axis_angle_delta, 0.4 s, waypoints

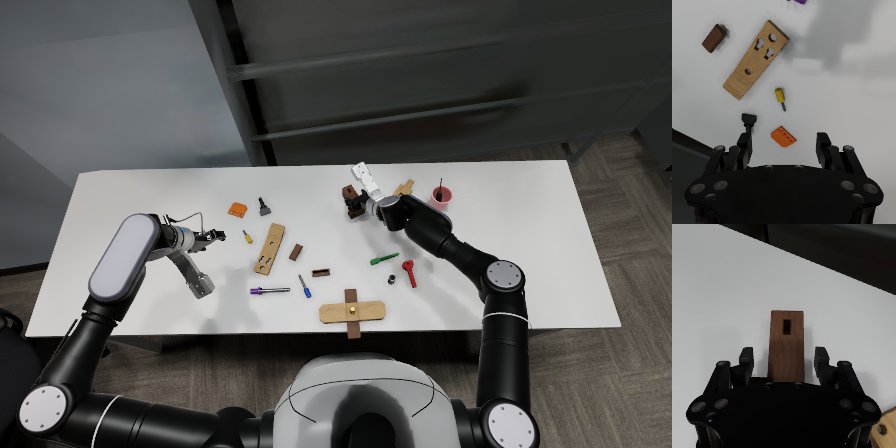R 666 -42 85, 64 33 -69, 45 -89 -1, 51. L 459 363 242, 33 -16 -93, -32 91 -27, 53. Camera 59 29 1159, 43 0 -90, -5 -100 -2

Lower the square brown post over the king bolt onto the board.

right position: 1.2 0.3 -1.9; rotation: -0.50 0.34 -0.79 2.1; gripper: 5.2
left position: 0.2 0.3 0.1; rotation: -0.13 -0.50 0.85 0.6; gripper: 5.4
